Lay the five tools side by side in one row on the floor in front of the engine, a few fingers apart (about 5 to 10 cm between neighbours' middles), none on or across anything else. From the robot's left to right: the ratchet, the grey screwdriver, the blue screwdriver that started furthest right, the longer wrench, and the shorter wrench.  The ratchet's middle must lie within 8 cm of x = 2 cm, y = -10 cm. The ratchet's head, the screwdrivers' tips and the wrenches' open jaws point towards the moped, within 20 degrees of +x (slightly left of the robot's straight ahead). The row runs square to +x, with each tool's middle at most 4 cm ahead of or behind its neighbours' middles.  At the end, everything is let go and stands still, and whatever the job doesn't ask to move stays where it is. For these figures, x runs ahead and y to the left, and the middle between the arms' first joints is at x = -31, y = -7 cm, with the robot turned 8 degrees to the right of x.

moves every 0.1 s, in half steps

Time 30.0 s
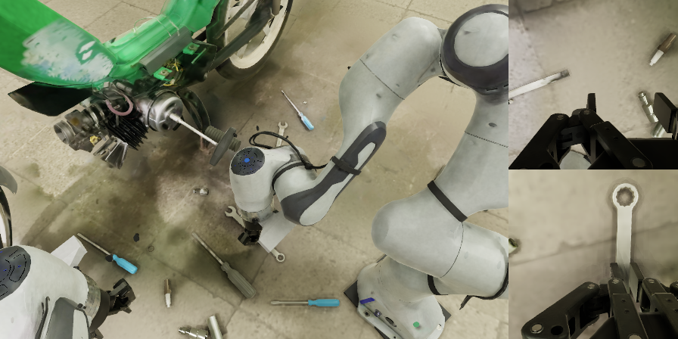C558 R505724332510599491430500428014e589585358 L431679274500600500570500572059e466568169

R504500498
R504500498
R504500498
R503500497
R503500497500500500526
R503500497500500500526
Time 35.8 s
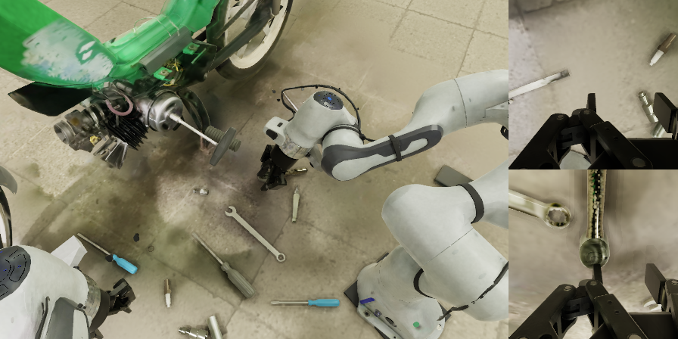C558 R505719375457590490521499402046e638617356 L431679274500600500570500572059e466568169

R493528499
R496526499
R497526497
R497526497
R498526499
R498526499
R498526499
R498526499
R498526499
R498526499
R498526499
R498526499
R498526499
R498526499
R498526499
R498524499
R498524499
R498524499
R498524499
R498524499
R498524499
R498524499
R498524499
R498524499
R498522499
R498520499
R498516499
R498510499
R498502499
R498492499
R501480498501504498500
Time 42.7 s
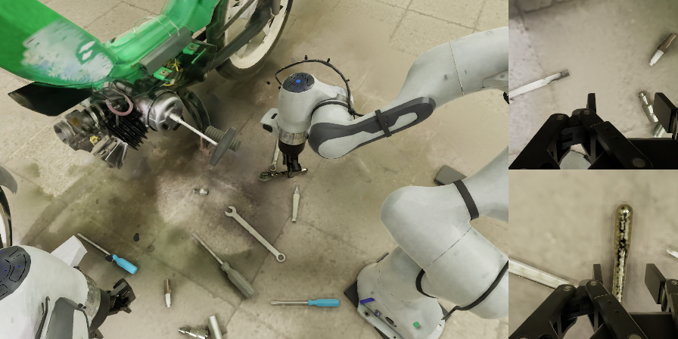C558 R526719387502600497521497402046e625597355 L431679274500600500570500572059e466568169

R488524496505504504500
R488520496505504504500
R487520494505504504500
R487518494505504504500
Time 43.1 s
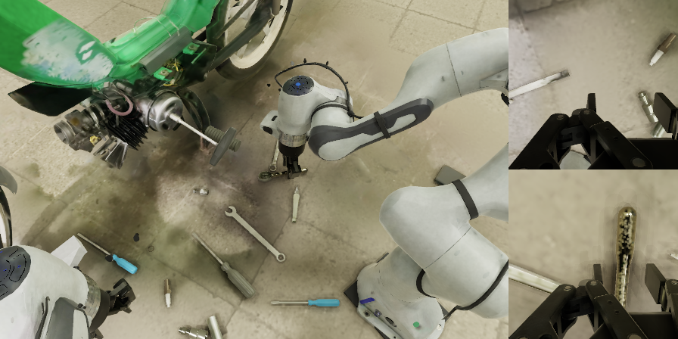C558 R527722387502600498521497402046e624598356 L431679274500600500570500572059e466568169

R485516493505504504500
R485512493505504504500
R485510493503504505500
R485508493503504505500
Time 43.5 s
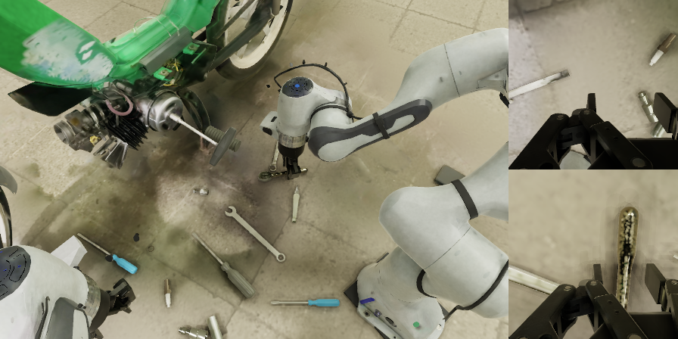C558 R527722387502600498521498402046e623598356 L431679274500600500570500572059e466568169

R486508492503504505500
R486508492503504505500
R487508487502504504500
R488506486
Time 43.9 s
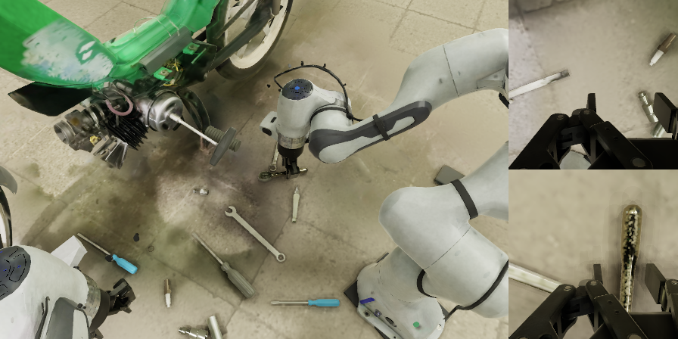C558 R526723388501600501520500402046e623598356 L431679274500600500570500572059e466568169

R490504487
R493502492
R497502495
hold
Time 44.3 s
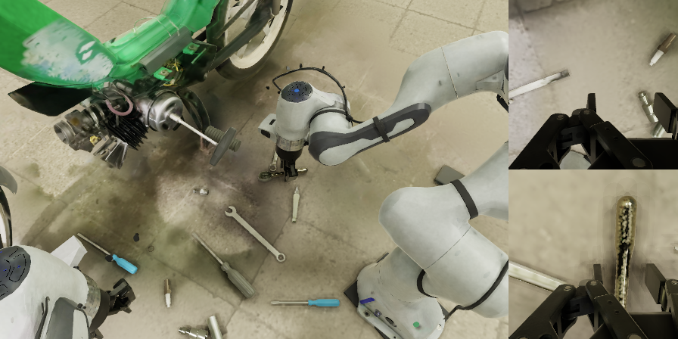C558 R524723386500600500519500402046e624600357 L431679274500600500570500572059e466568169

hold
R506498502
R506498505
R506498505
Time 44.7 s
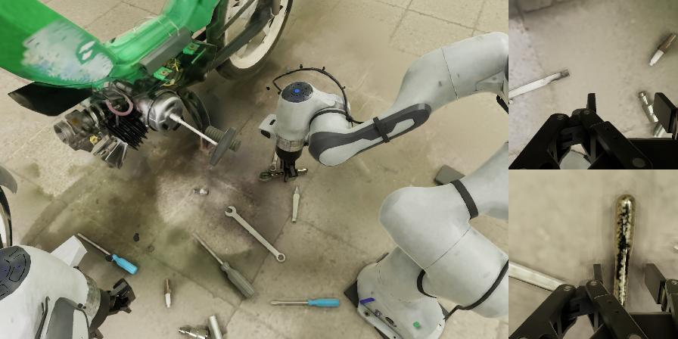C558 R524724386500600499519500402046e624600357 L431679274500600500570500572059e466568169

R505498504
R503498503
R502498501
hold
hold
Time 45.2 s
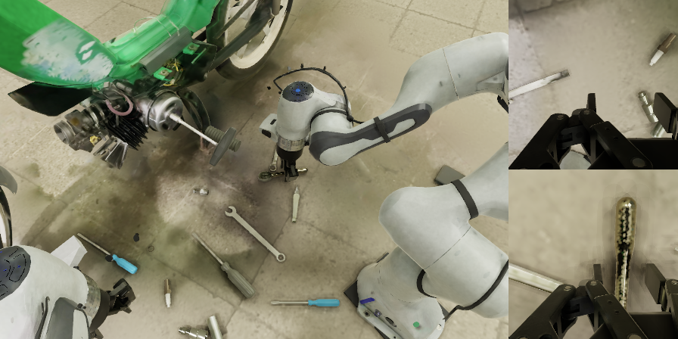C558 R525724386500600499519500402046e624600357 L431679274500600500570500572059e466568169

R502496501500498500460
R502496501500498500460
R502496501500498500460
R502496501500498500469
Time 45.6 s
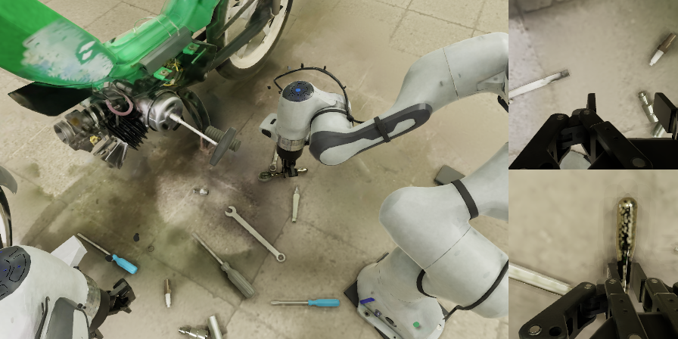C558 R525723386500600500519500402018e625600357 L431679274500600500570500572059e466568169

R501490498500498500482
R501482498500498500482
R501464498500498500482
R500450497
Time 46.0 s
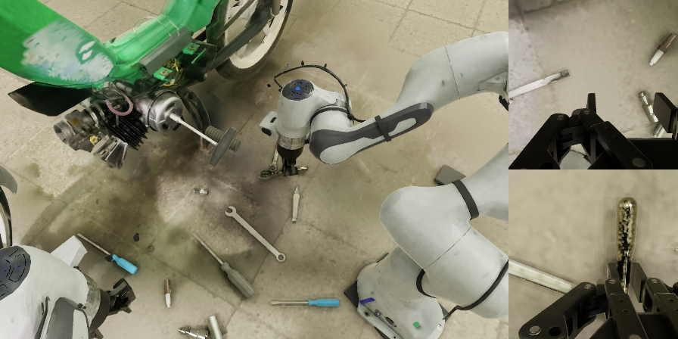C558 R525721387500600501519501402018e625600356 L431679274500600500570500572059e466568169

R499422489
R498404480497502500490
R496412451497510500490
R496430422497516500490
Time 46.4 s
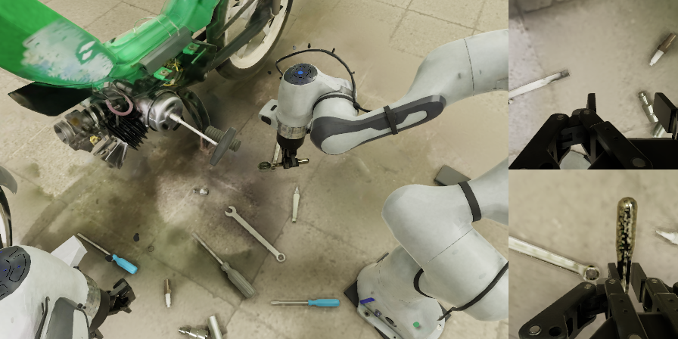C558 R524710386499600501518501402018e629597351 L431679274500600500570500572059e466568169

R495462388497524497490
R494486367498532496490
R492498363498534496490
R488502368499534494490
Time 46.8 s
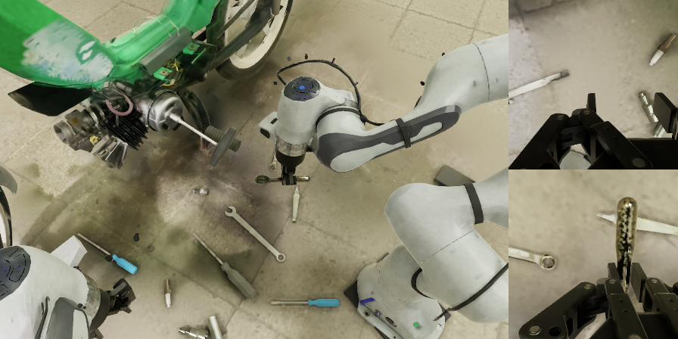C558 R522705367498600500505500400018e632594346 L431679274500600500570500572059e466568169

R482502375498536496490
R476502380500538497490
R462502375500542497490
R451502366500544497490
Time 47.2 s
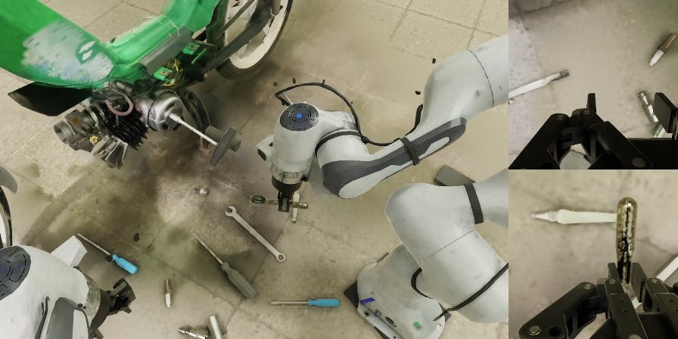C558 R518704348498600499486499401018e628590345 L431679274500600500570500572059e466568169

R432504361501546496490
R415504360501548496490
R394504371502548494490e309418521
R378504384502548494490e286416505
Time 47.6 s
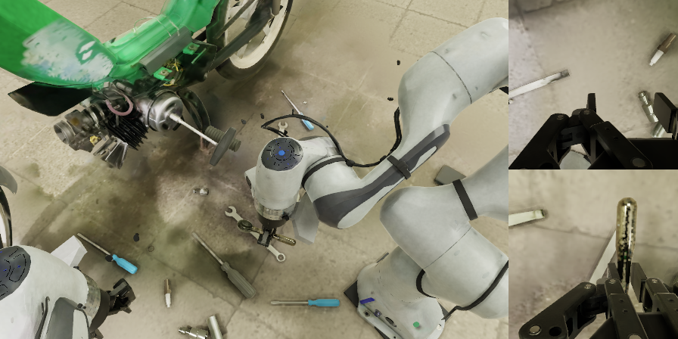C558 R508704325498600498464497407018e613584349 L431679274500600500570500572059e466568169

R359504404505546494490
R344502423505546497490
R332502437507548498490
R327502443510548500490
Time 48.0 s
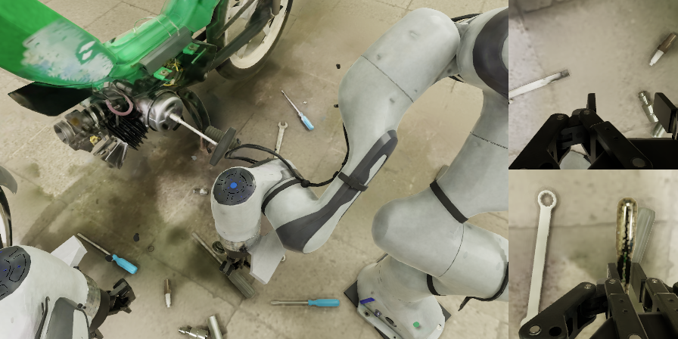C558 R492704311501600495448496415018e587577350 L431679274500600500570500572059e466568169

R346518456512542502490
R364534465510536503490
R400556484509526505490
R428570496506520505490
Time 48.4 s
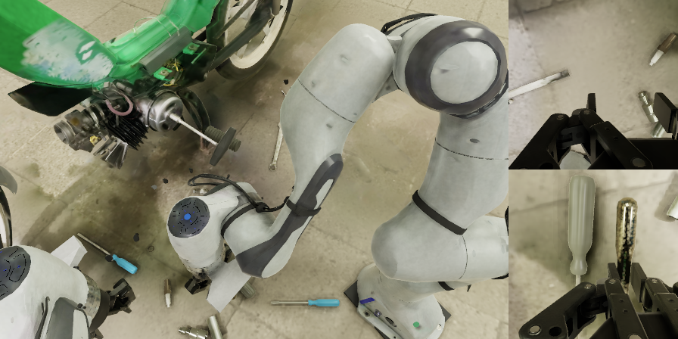C558 R475710302502600498435500424018e562575342 L431679274500600500570500572059e466568169

R451564510506514505490
R463554514505510507490
R465536508502508507490
R466526501499506507490
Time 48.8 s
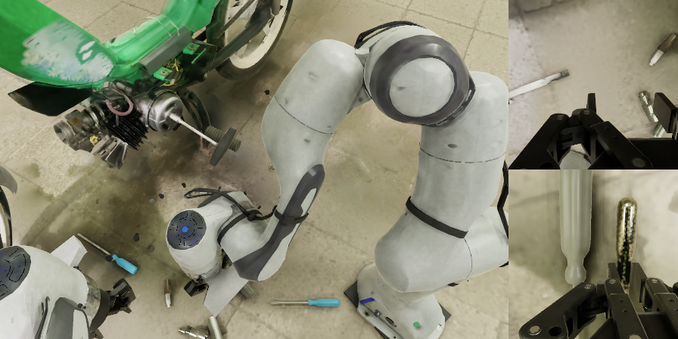C558 R473721303503600501432503427018e552579341 L431679274500600500570500572059e466568169

R466518498499506507490
R467512496499506507490
R467506496499506507490
R467500496499506507490
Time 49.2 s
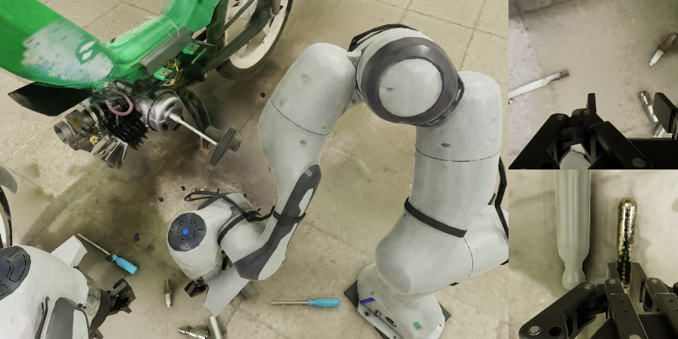C558 R473723303503600501432503427018e551580342 L431679274500600500570500572059e466568169

R468500498499504507490
R468500498499504507490
R468498498499506507490
R473498499498504506490
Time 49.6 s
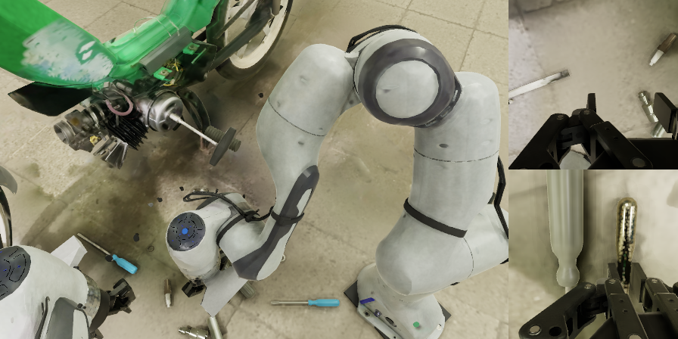C558 R472723303502600500431501427018e550580342 L431679274500600500570500572059e466568169

R483498499
R492498501
hold
hold
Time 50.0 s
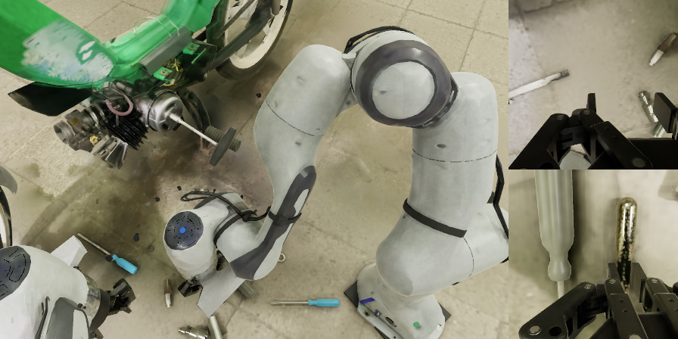C558 R469723303500600499430500428018e549581342 L431679274500600500570500572059e466568169

hold
hold
R502498501502500501523
R502498501502500501523
R503492500501500498523
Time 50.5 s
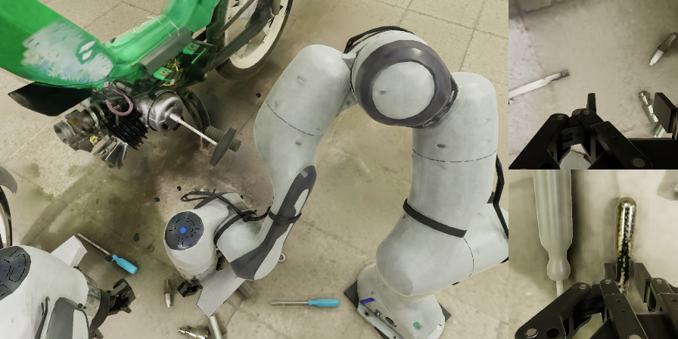C558 R469723303499600500430499428032e549581342 L431679274500600500570500572059e466568169

R504484501501500498516
R506466502
R507448503
R519422515501504496500
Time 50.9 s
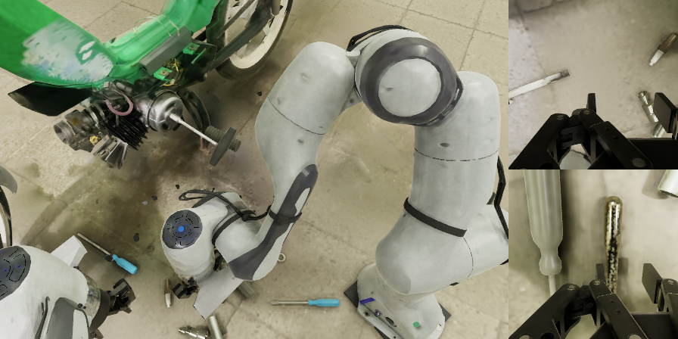C558 R467719301497600498430497429041e552580342 L431679274500600500570500572059e466568169

R531404528504504495500
R560416559505510494500
R590440586508516491500
R623474612506524489500
